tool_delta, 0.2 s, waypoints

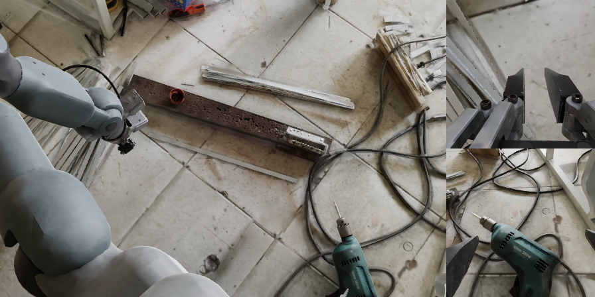R 305 1212 -34, 46 58 67, 81 3 -58, 101. L -248 1374 348, 1 100 0, 64 -1 -77, 20. Camera 1441, 0 97 24, 100 0 0

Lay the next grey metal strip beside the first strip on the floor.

L478482498501499488499
